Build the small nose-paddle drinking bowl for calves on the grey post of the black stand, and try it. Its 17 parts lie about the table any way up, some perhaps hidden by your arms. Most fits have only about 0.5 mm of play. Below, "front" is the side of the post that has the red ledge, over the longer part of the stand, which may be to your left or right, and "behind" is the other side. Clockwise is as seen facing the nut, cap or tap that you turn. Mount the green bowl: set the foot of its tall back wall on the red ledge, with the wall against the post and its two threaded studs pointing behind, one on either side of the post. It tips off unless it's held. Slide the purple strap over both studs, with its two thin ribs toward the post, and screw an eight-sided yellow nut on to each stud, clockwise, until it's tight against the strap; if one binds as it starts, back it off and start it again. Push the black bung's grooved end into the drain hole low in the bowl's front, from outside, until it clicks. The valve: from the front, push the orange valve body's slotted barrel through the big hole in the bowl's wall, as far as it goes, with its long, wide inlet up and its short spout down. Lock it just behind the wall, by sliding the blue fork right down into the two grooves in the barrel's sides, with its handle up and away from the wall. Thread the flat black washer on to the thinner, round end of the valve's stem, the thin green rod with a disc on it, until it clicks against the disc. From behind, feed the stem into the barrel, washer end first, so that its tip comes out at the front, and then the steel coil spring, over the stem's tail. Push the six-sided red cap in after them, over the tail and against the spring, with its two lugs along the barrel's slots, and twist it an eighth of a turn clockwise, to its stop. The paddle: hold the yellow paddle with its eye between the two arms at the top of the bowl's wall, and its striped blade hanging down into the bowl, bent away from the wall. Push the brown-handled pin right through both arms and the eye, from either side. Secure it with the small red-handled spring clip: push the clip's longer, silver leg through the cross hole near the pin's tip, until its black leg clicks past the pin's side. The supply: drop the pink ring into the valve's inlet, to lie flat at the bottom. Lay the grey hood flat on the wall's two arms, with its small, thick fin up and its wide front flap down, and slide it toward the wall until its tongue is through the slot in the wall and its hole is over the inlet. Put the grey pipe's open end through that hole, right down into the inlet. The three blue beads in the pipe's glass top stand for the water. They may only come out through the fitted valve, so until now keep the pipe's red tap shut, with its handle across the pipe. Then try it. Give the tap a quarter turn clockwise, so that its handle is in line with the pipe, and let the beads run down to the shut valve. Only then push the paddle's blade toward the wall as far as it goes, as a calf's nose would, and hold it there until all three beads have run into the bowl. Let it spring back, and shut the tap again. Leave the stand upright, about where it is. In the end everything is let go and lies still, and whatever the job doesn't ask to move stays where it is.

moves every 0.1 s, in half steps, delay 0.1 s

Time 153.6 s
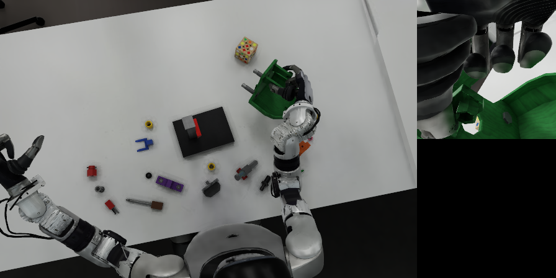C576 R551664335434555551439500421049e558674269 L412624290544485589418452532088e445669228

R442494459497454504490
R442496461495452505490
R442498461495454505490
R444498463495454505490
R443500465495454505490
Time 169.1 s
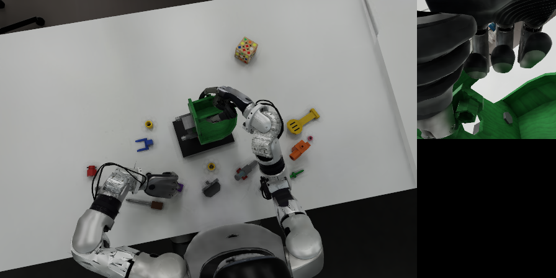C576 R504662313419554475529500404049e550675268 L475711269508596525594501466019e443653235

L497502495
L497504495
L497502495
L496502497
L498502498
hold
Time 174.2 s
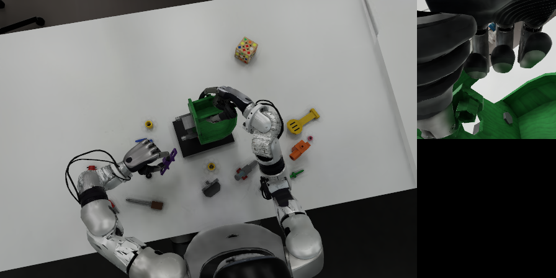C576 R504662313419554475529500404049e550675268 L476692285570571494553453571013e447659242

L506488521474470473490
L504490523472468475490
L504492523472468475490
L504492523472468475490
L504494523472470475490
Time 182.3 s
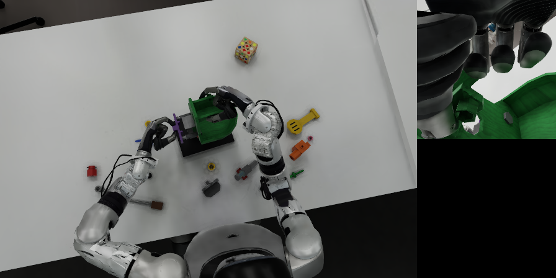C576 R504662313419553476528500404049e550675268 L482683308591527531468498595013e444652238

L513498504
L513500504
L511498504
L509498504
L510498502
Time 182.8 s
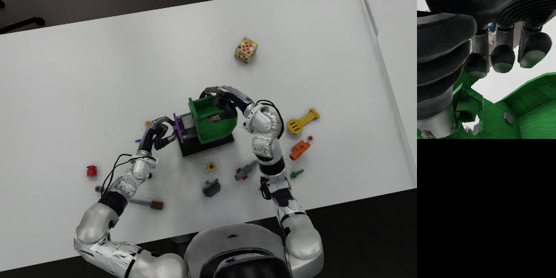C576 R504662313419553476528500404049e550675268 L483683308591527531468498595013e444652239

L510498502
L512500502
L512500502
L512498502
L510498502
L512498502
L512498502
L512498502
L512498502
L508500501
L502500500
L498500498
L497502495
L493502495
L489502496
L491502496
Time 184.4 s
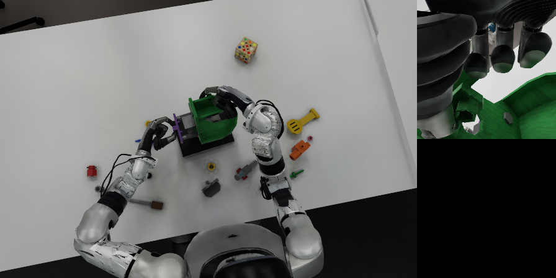C576 R504662313419553476528500404049e550675268 L482683308592527529470498595013e444652238

L492502499
L492504499
L492504499
L492504499
L494504499
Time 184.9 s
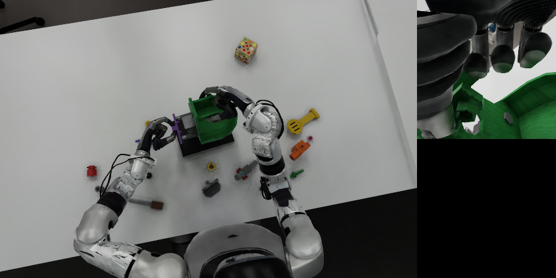C576 R504662313419553476528500404049e550675268 L482683307592526529470498595013e444653238

L494502499
hold
hold
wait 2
L502502498503498496491
L505504497507496495491
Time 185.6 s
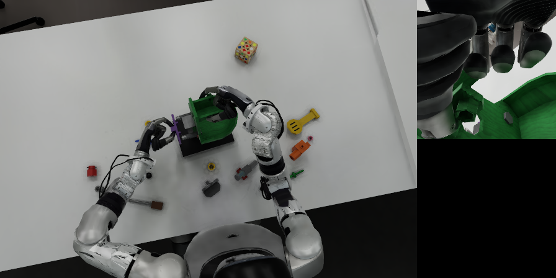C576 R504662313419553476528500404049e550675268 L481683307592526530470499595013e444653238

L504502499507494495491
L508500499507498497491
L510498500
L512500500
L510498502
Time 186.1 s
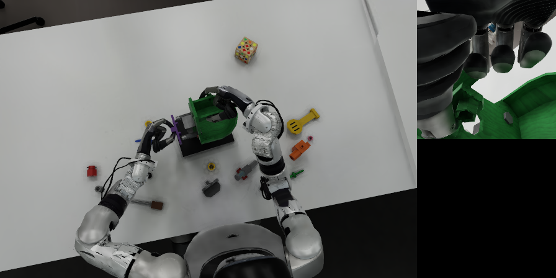C576 R504662313419553476528500404049e550675268 L481684307591523534466496594013e444654237

L512496502
L512498502
L514498502
L514500501
L514500501
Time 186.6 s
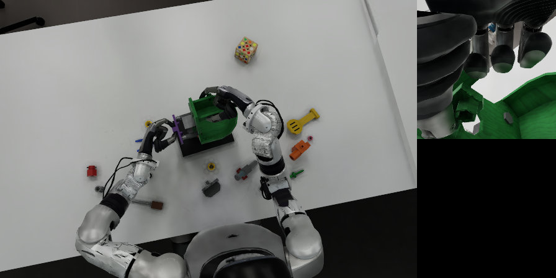C576 R504662313419553476528500404049e550675268 L482684307591523534466496594013e444654238

L514498501
L514498501
L514498502
L513498504
L513498504
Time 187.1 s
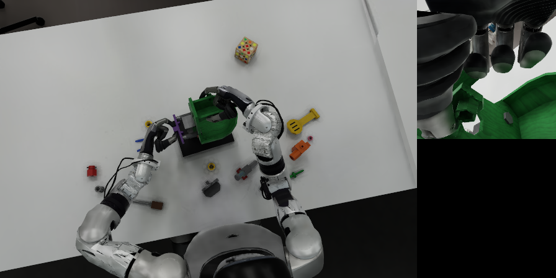C576 R504662313419553476528500404049e550675268 L483684307591523535465496594013e444654238

L514498502
L514498502
L514498502
L514498502
L514498502
L514498502
L516498503
L516498503
L514498502
L514498502
L514498502
L514498502
L512498500
L511498498
L509498496
L507496495
L507494497
L506492499
L506494503
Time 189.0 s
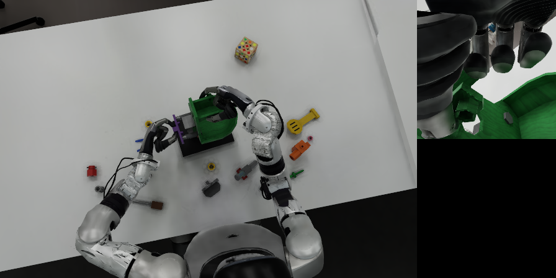C576 R504662313419553476528500404049e550675268 L483684307591523534466496594013e444654238

L503496505
L503498505
L506502503
L506504499
L507504497
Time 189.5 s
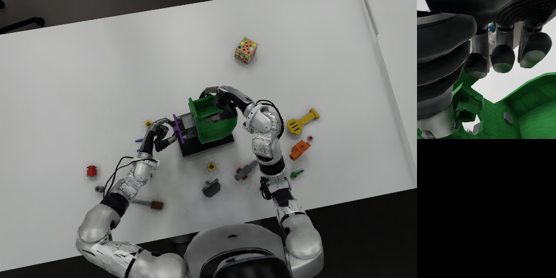C576 R504662313419553476528500404049e550675268 L483684307591523533467496594013e444655238

L509504496
L509502494
L511500496
L513500498
L512500500
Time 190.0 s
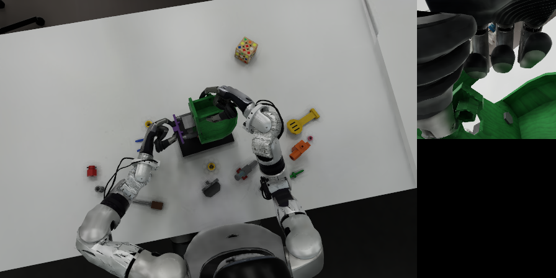C576 R504662313419553476528500404049e550675268 L483684307591523535465495594013e444655238

L514498502
L514498502
L514498502
L514498501
L514498501
L514498501
L514498502
L514498501
L512498500
L512498500
L512498502
L512498500
L512498502
L512498502
L508498499
L504498499
L500498500
L494498499
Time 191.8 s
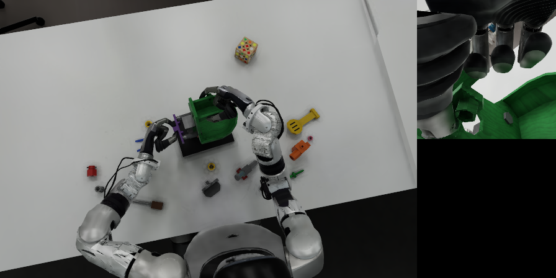C576 R504662313419553476528500404049e550675268 L483684307591523535466496594013e444655238

L490500498
L489500496
L489500496
L492500499
L494502499
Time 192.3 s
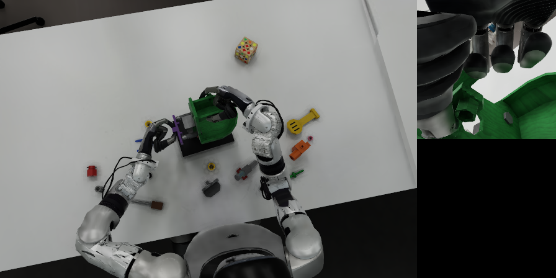C576 R504662313419553476528500404049e550675268 L482683307592523532468496595013e444655238

L494502499
L496502499
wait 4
L500498498502498502491
L503498496
L505498497
L508500499
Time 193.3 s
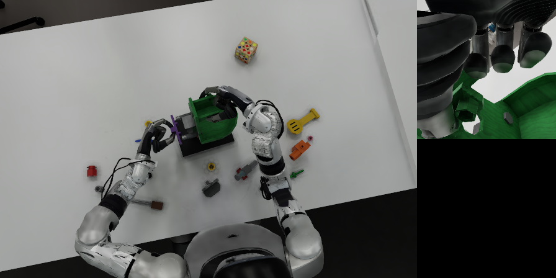C576 R504662313419553476528500404049e550675268 L481683307591523534466495594013e444654237

L506500501
L506500501
L510496502
L512494502
L514496502
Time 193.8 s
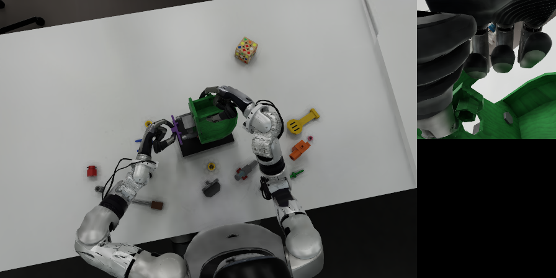C576 R504662313419553476528500404049e550675268 L482683307591523535466495594013e444654237

L512500500
L512502500
L514502501
L514500501
L516498499
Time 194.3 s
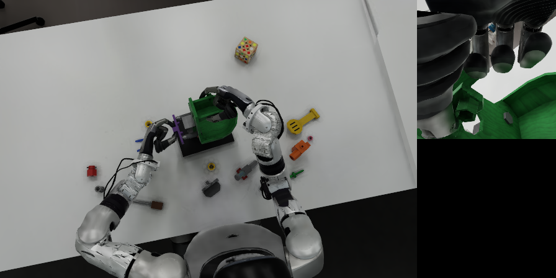C576 R504662313419553476528500404049e550675268 L482683307591523536465495593013e444654238

L514498501
L514498502
L514498502
L512498502
L512498500
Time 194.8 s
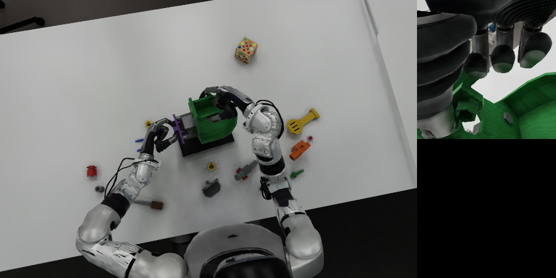C576 R504662313419553476528500404049e550675268 L483684307590524536464495593013e444655238

L512498500
L512498500
L512498500
L510498500
L510498500
L510498500
L510498500
L510498500
L510498500
L510498500
L509498497
L507500495
L505500493
L503498492
L503496492
L503494494
L502494498
L502492500
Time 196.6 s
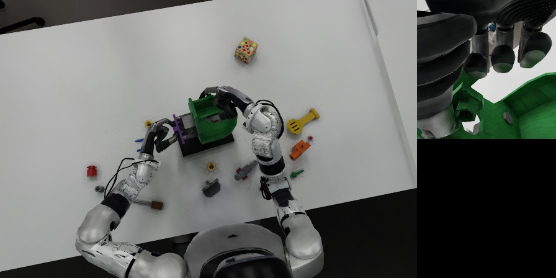C576 R504662313419554476528500404049e550675268 L483683307590524536464495593013e444654238

L502494500
L502498502
L502500500
L502502498
L501504496
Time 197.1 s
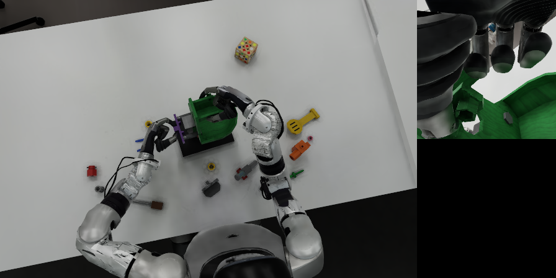C576 R504662313419554476528500404049e550675268 L483683307591524534466495594013e444654238

L503504492
L505502495
L507502495
L509500497
L508498499
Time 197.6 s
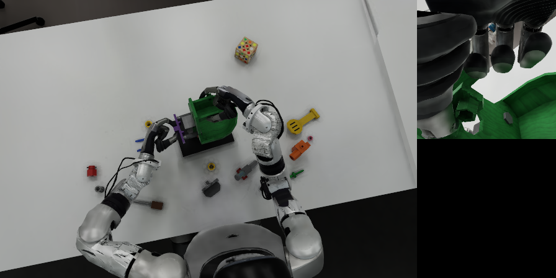C576 R504662313419554476528500404049e550675268 L483683307591523535465494593013e444655238

L508498499
L506498499
L504500499
L504500499
L504500499
L504500499
L504500499
L504500499
L504500499
L504500499
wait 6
L506500501
L512500502
L516498503
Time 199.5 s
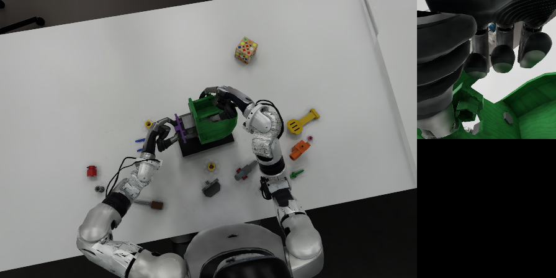C576 R504662313419554476528500404049e550675268 L484683308591524535465494593013e444655239

L518498503
L514498502
L508498499
L506498499
L506498499
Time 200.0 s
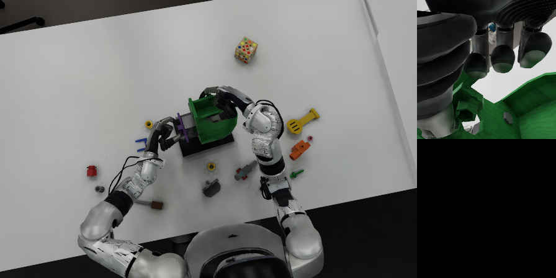C576 R504662313419554476529500404049e550675268 L486683308590524536464494593013e445655240

L506498499
L506498499
L506498499
L506498499
L506498499
L506498499
L506498499
L506498499
L506498499
L502498498
L496498497
L497500495
L497502495
L499504494
L501506494
L503502494
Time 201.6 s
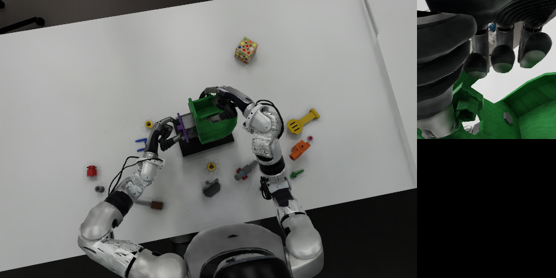C576 R504662313419554476529500404049e550675268 L486683308590524536465494593013e445655239

L505500495
L505498495
L505494497
L504492499
L502490500
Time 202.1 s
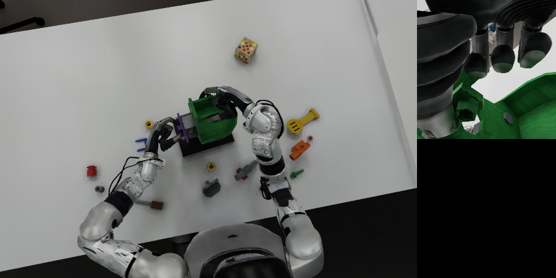C576 R504662313419554476529500404049e550675268 L486683308590524536464494593013e445655239

L502492500
L500496502
L500498500
L500500500
L502502498
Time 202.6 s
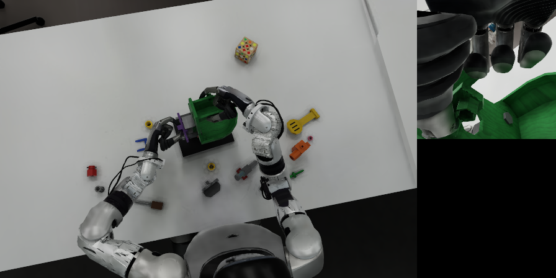C576 R504662313419554476529500404049e550675268 L486683308590524535465495594013e445655239

L505504497
L505500497
L504498499
L505498497
L504498499
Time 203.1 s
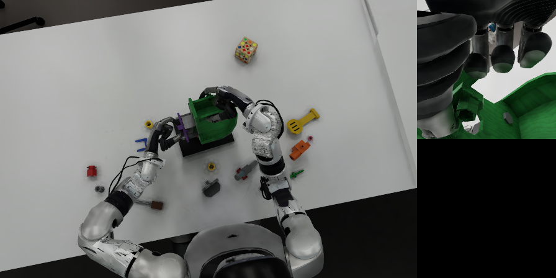C576 R504662313419554476529500404049e550675268 L486683308590524536464495593013e445655239

L504498499
L504498499
L504498499
L504498499
L504498499
L504498499
L504498499
L504498499
L504498499
L504498499
L504498499
L498498498
L495498495
L493500495
L491500494
L495502495
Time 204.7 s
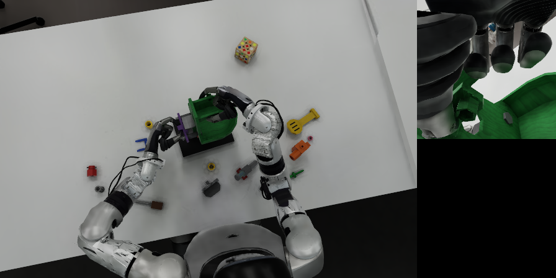C576 R504662313419554476529500404049e550675268 L486683308590524535465495594013e445655239

L497504495
L499504496
L503506494
L503502494
L505500495
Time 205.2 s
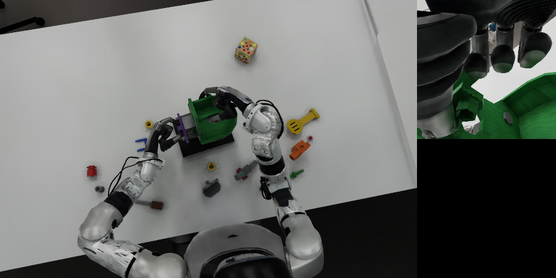C576 R504662313419554475529500404049e550675268 L486683308590524535465494593013e445655239

L505498495
L505494497
L505492497
L504490499
L502490502
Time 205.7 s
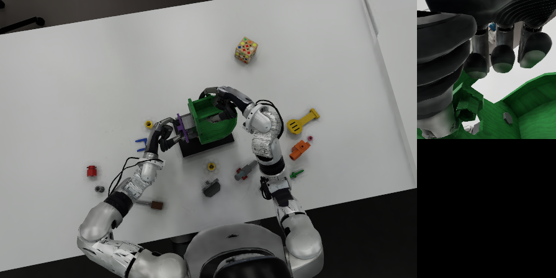C576 R504662313419554475529500404049e550675268 L486683308590525536464494593013e445655239

L499492504
L499494504
L499498504
L500500502
L498502500
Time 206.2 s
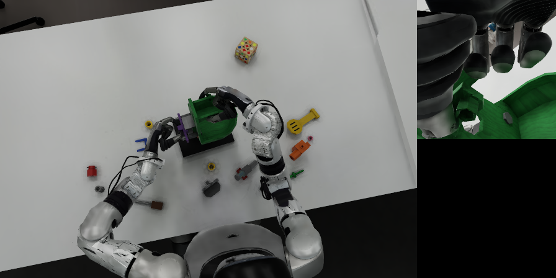C576 R504662313419554475529500404049e550675268 L486683308591525534466495594013e445655239

L500502498
L502502498
L502500498
L504498499
L504498499
